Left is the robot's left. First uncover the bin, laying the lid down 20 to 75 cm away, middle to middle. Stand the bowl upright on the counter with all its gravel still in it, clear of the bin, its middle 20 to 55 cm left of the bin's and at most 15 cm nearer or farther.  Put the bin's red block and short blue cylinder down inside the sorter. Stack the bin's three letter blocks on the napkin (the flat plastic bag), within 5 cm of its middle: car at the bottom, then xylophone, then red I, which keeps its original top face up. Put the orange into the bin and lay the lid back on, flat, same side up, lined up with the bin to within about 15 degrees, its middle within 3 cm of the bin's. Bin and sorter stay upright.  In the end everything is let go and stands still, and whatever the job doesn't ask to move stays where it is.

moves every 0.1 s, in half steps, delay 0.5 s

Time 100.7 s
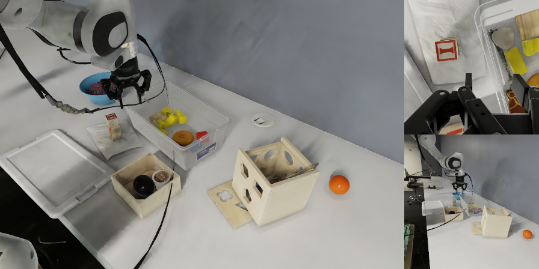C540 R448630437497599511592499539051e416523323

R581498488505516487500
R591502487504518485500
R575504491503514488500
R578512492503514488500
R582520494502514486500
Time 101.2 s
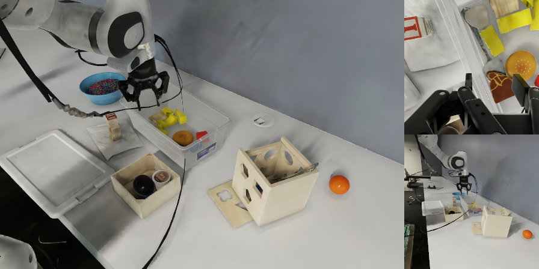C540 R460629433501599510594495533051e417523322

R595526495502516486500
R577524499502514486500
R576534501502516486500
R576544506502516486500
R579554509502516486500
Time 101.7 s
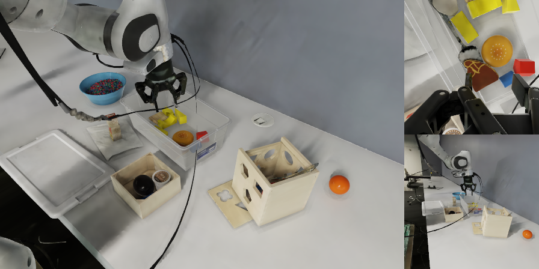C540 R476629430508599513596489525051e419524322

R564546509501514488500
R548552513499510489500
R533550518500508491500
R525552519501506493500
R522548518501506493500
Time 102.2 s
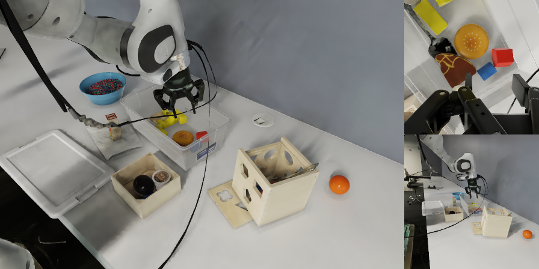C540 R488634429513598513597485518051e421525326

R519538517502506495500
R517532516502506495500
R512526516503504496500
R512524516
R510524515
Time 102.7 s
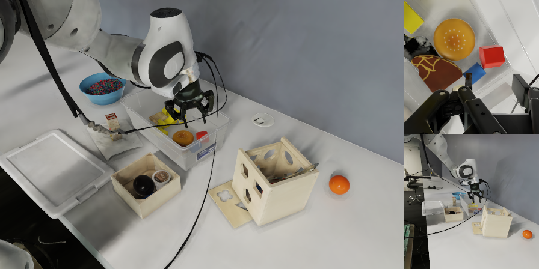C540 R494644429517598512597482515051e423528332

R510524515
R510526515
R508522516
R507516514
R505510515
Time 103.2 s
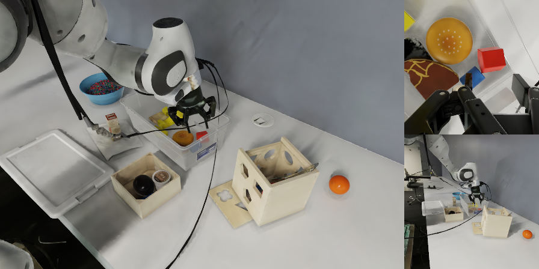C540 R495648430518598512597481514051e424530335

R504506513
R504506513
R504506513
R502506510
R502506508
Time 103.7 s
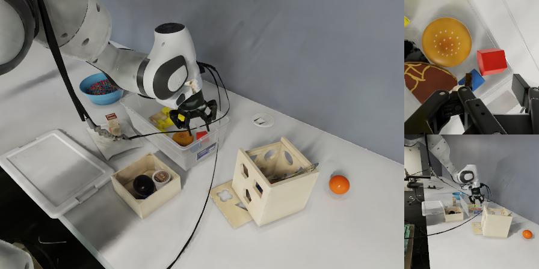C540 R496650430518598512597481514051e425531337

R500504504
hold
hold
hold
hold
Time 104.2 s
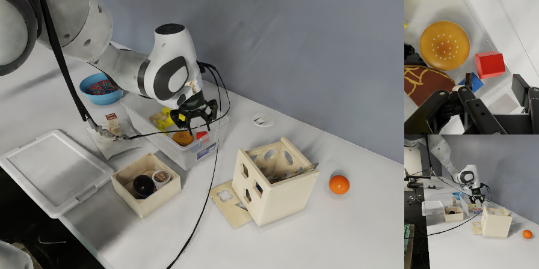C540 R496651431519597513597480514051e425531337

R498502501
R500504504
R503510505
R503516507
R506522508
R508524507500498500500
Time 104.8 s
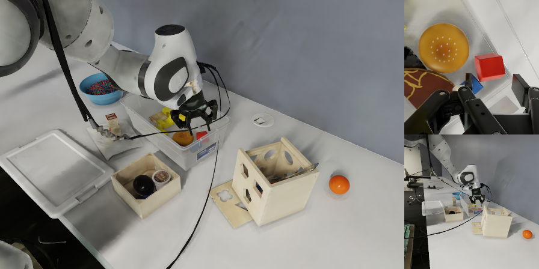C540 R496651432519597513597480513051e425532338

R507518506
R506518504
R506516504
R504512503
R504512503
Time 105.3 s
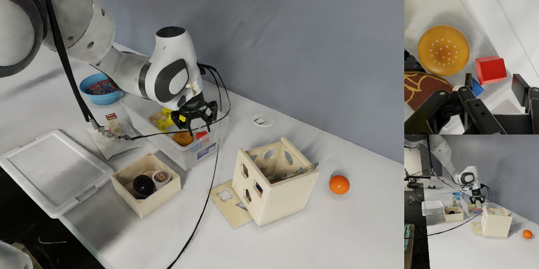C540 R497654433519597513597480512051e426533340

R504512503
R504510503
R504508503
R503504501
R503502501499494498500
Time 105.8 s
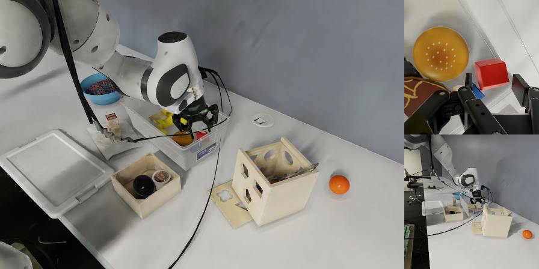C540 R497657433519597513597480512051e426534341

R503502501499494498500
R502502499499494498500
R502502499
hold
hold
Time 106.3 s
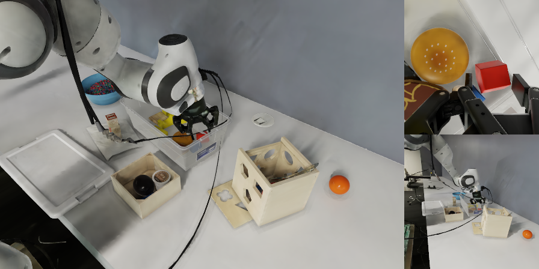C540 R497658433519597513597480512051e427535342

hold
hold
R500498500500500500460
R500498500500500500460
R500498500500500500460
R499500498498500501462
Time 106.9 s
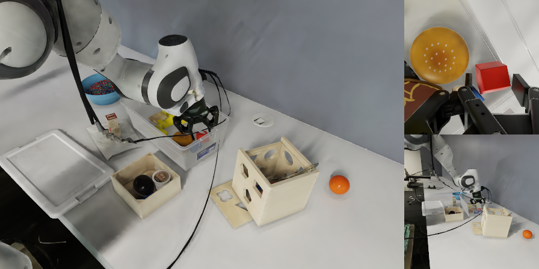C540 R497658433519597513597479514051e427535342

R499500498498500501463
R499500498498500501463
R499500498498500501463
hold
hold
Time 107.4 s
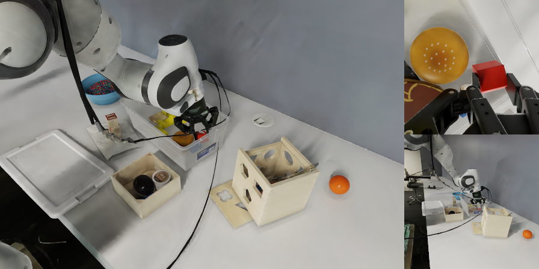C540 R498658434519597513597479514037e427535342

hold
hold
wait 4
R500470500
R500438500
R500408500
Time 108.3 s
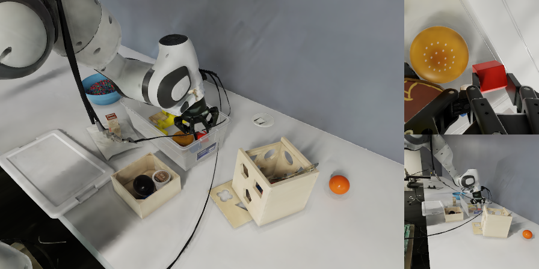C540 R498658433519597513597480514037e427535342

R496384497
R494372492
R494370487
R499376480501496497490
R506380475501492497490
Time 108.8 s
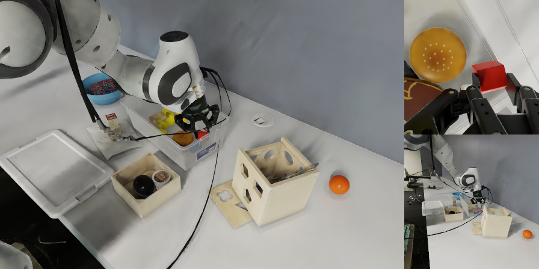C540 R498654434519598512597480514037e426534341

R531396448501478493490
R557408424500464491490
R568428410499458489490
R568444406500458491490
R557456411501460493490
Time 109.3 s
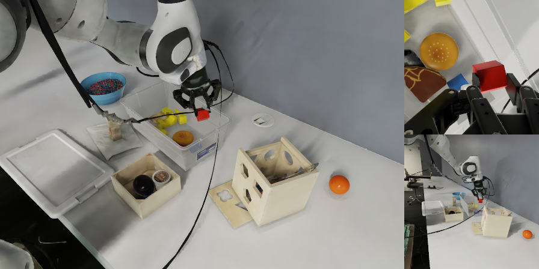C540 R498632435518597514597480516037e424529332

R547464418502462495490
R544466421502462495490
R545468423502462495490
R547468422504462494490
R549470421504462494490
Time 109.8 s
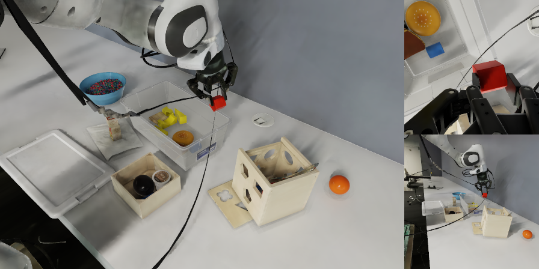C540 R513617422519596518588475540037e425525322

R549470421504462494490
R549472421502462495490
R552474422502462495490
R553472426501462493490
R556474427503462492490
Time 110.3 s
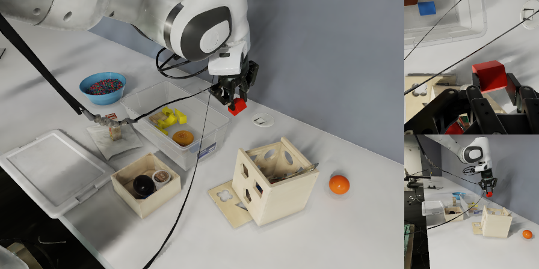C540 R525611409518595523575471560037e426523317

R559476428503462492490
R559480430501464493490
R544486448500476496490
R540504459500478496490
R536520469498480496490
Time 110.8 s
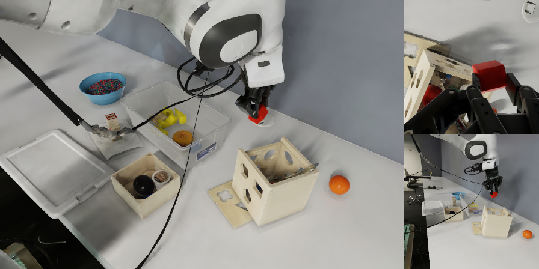C540 R535608397516595528559468574037e427523313

R537530471498482496490
R537532471498484496490
R530530479498490496490
R520528486
R512524492
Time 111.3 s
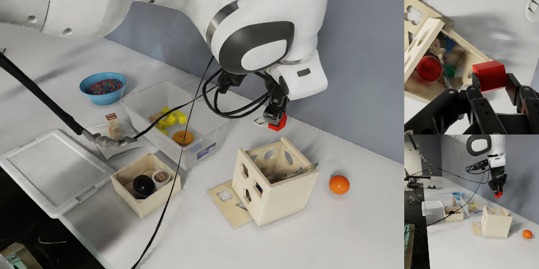C540 R542606387513594533543465583037e429523312

R511522495
R511522495
R511522495
R511522495
R513516494
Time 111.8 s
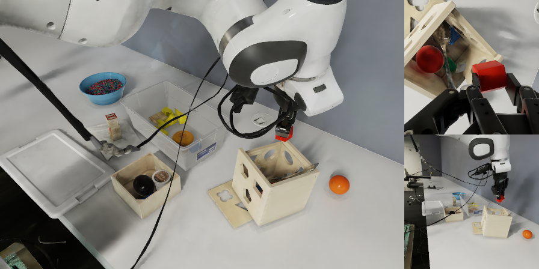C540 R545611384511594533537465586037e431524315

R512512492500504496490
R512508492500504496490
R510506493500504496490
R510506493500504496490
R510506493500504496490
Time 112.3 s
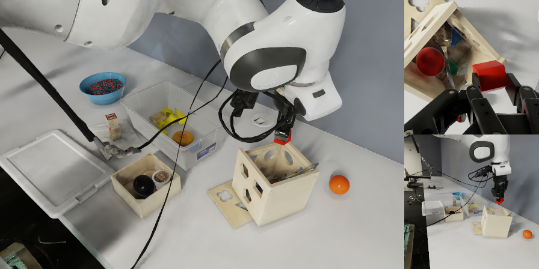C540 R545614385510594533536466587037e432525316

R507506492
R504506494
R500504496
hold
hold
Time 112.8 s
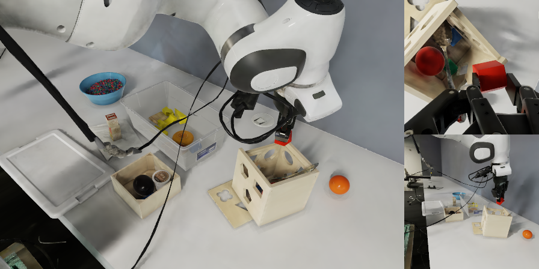C540 R546614385511594533536466587036e432525317

hold
R497496499
R499496498
R499496498
R499496498
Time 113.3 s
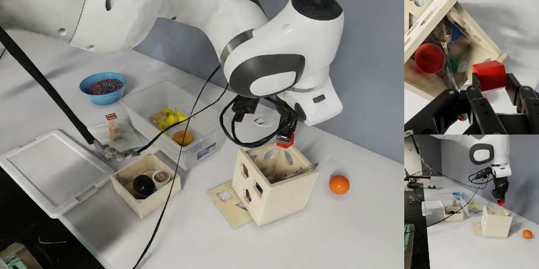C540 R547615384513594533537465586036e432525317

R499496498
R499496498
hold
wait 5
R498528505501506497490
R498554510500512496490
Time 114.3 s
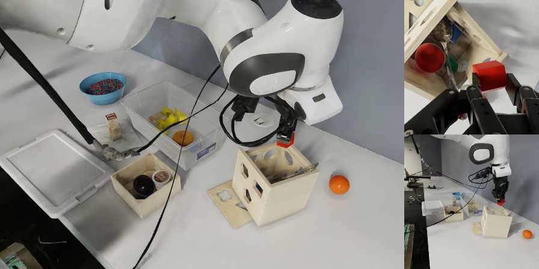C540 R547615384513594532537465586036e432525317

R497580512502512495490
R496596515500510496490
R499604516501506497490
R503602516
R508576512
R511566510
R512558507
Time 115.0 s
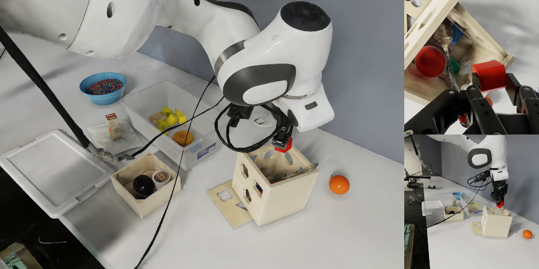C540 R546622385516594532540465584036e433526318

R511554508
R512544506
R512540503
R512534503
R512532501
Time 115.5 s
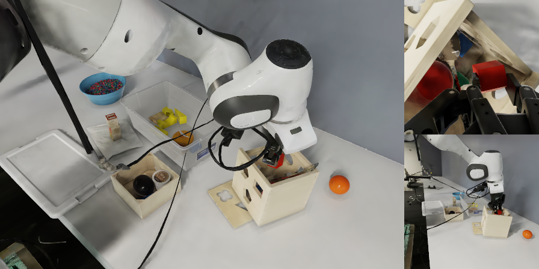C540 R544636387516594531543465583036e435528323

R512528501
R512528501
R512528501
R512526501
R512524501
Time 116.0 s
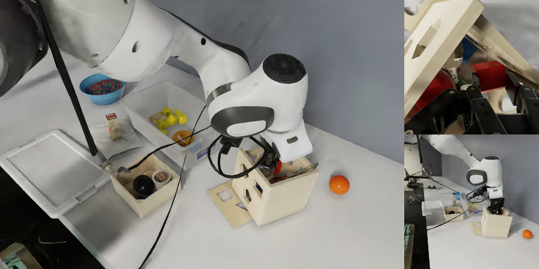C540 R544642387516594531543465583036e437530326

R511524499
R511522499
R511520499
R511518499
R511514499
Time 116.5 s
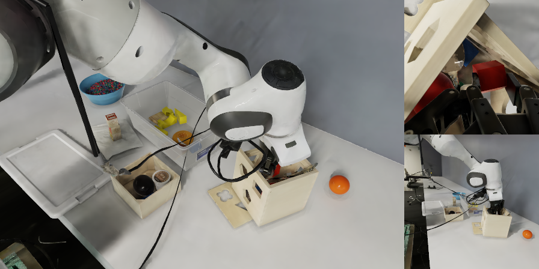C540 R544645388516594531543465583036e438530327

R513514498
R510512498
R508508498
R505502502
R504498503
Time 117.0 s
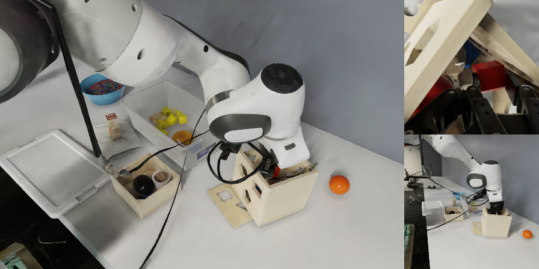C540 R544646388516594531543465583036e438531328

R504498503
R504498503
R504498503
hold
hold
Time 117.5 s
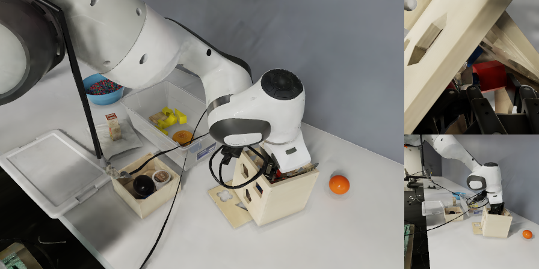C540 R545648387517593532541464584036e439532329

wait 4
R497498499500500500514
R497498499500500500505
R497498499500500500505
hold
hold
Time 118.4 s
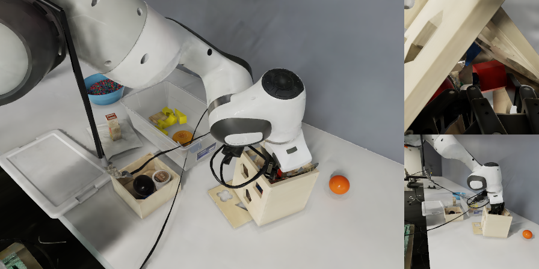C540 R546648388517593532541464584036e439532329

hold
hold
hold
hold
hold
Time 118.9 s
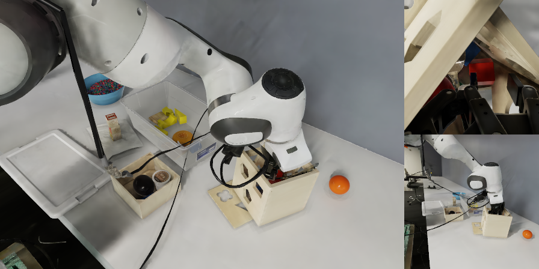C540 R546648388518593532541464584041e439532329

hold
R498472496
R499444494
R500414491
R498392490
R496382491
R493380490
R474388506494506507513
R452394521492510511513
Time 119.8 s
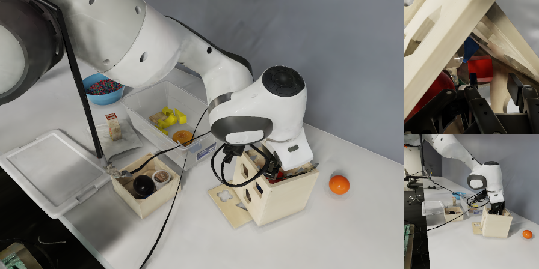C540 R547644387518593532540463584041e438530327

R431426542487512510510
R421454553487514510500
R416478556487514510500
R440492537488512508500
R439502536488512508500
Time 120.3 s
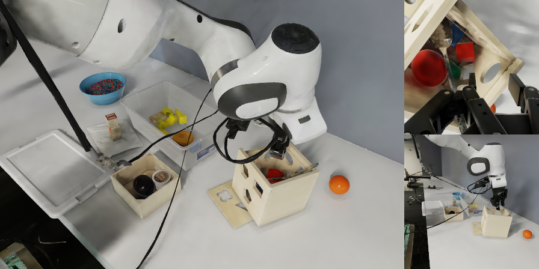C540 R546623386517594531542465584053e433526319

R435508535488512508500
R423510543488512508500
R439504534490510507500
R435508535490510507500
R434512534488512508500
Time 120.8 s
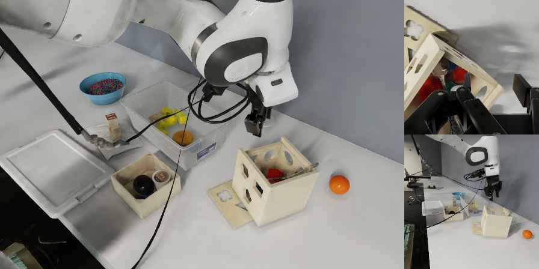C540 R533618396514596524548472583054e428524317

R427516542488512508500
R442514532489510505500
R441520535489510505500
R442528536487512506500
R434536543486514507500
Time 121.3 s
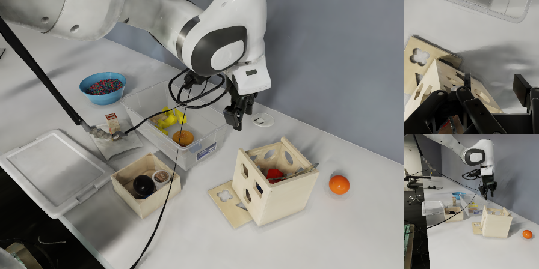C540 R520620405510598518554479582054e426524318

R452530534487510504500
R454536538487510504500
R455540539485512505500
R448544545485514505500
R463534540487512504500
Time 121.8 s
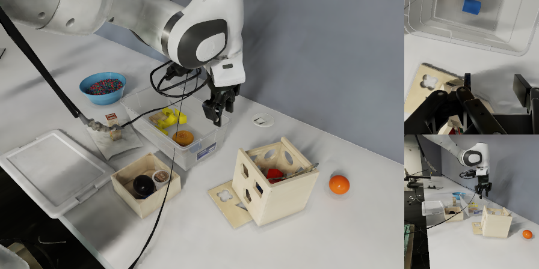C540 R509624412507599514558485580054e425524321

R465546539487512504500
R469556537487512504500
R466566536485512505500
R475570532489510505500
R486568527491508504500
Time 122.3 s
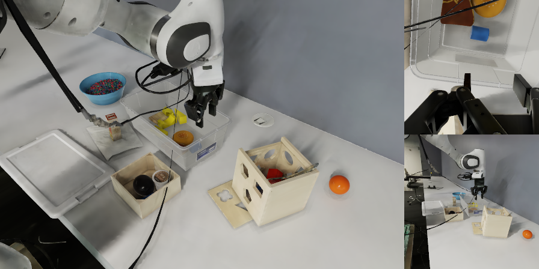C540 R498631418503600508562492578054e425526326

R496558520495508503500
R504548518498508501500
R505534520500506500500
R505528520
R504524518
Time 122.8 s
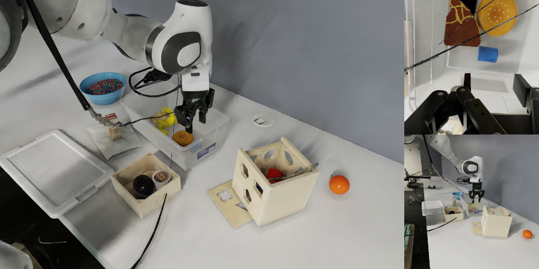C540 R492643422500600500565500576054e425529333

R504524518
R504524518
R506526517
R505526515
R505520515
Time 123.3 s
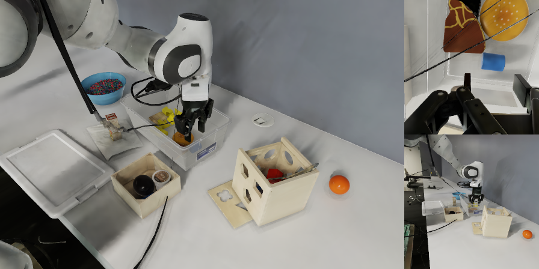C540 R492649422499600499566502575054e426532337

R502516514
R502510514
R502506514
R502506514
R504506513
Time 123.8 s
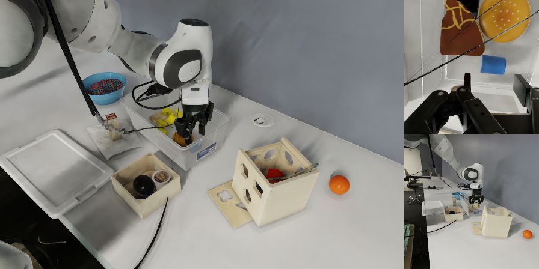C540 R492652422499600498567502575054e426533339

R503506512
R504504509
R503502505
R504500503
hold
hold
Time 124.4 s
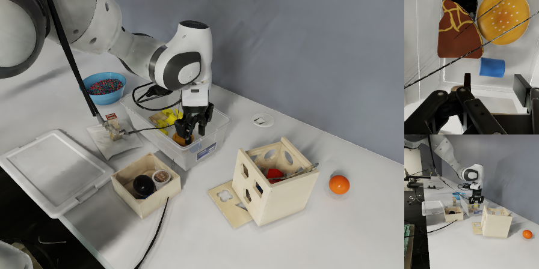C540 R492653423499600499567501574054e427533340

hold
hold
hold
R498510496
R500522496
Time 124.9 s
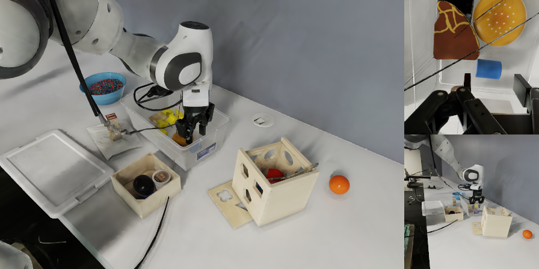C540 R493653424500600500567501574054e427534341

R500522496
R500526496
R500526496
R498522496
R497522495
R497520495
R497516495
R497516495
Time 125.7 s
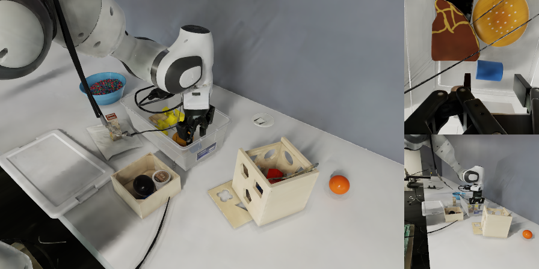C540 R493656424499600499568501574054e427535342

R497514495
R497512495
R497510493
R497506493
R497504493
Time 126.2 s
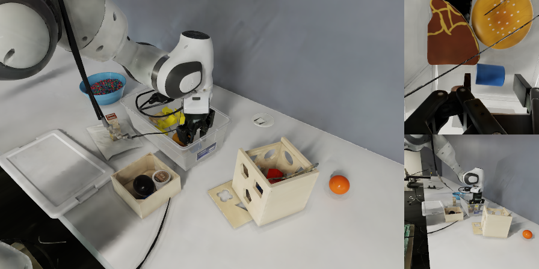C540 R493660424499600499568501573054e428536344

R497504493
R497502493
R497502495
R497500495
R498498496
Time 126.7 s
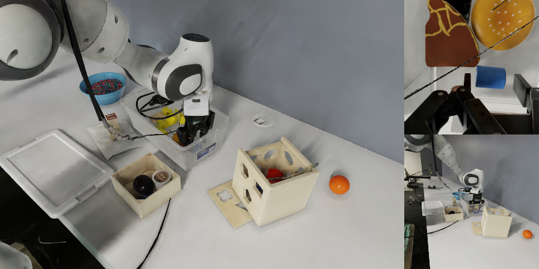C540 R493661424499600499568501573054e428536344

R498496496
R499494498
R497494499
R497494499
R497496499
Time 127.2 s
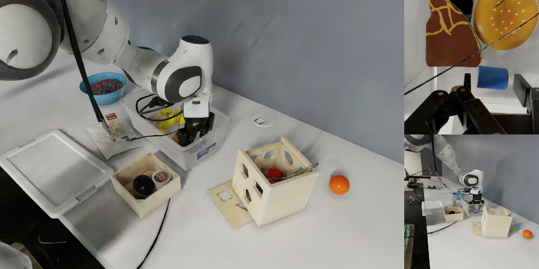C540 R493662424500600499567501574054e428536344

R497498499
R499498498
hold
hold
R499500498500498500460
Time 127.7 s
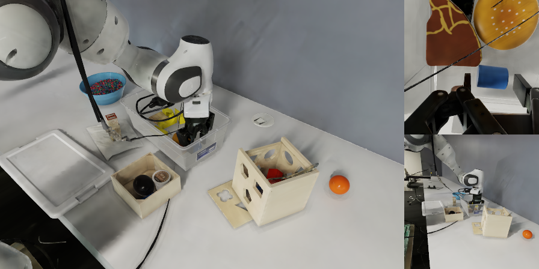C540 R493661424500600500567501574054e428536344

R499500498500498500460
R500500500500498500460
R500500500500500500460
R500500500500500500465
R500500500500500500465
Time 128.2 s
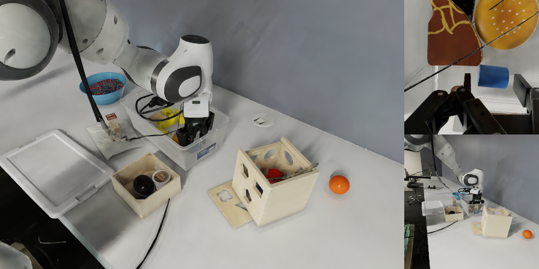C540 R493661423500600500567501574051e428536344

R500500500500500500465
hold
hold
hold
hold
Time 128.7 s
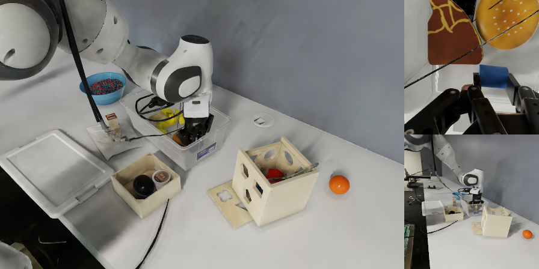C540 R493661423499600500567501575034e428535343

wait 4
R500472500
R500444500
R500414500
R500394496
R504384494
R505384491495502498490
R505388491494502496490
R504392494492504497490
R525398479497500493490
R549402463502496490490
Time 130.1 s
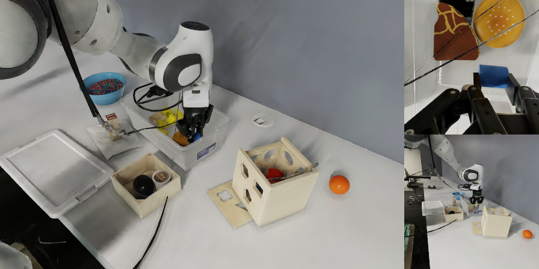C540 R492646424498600503565499576034e426531337

R568420448503494488490
R575434438506492488490
R575448433506490490490
R551470449503492492490
R553476453503492492490
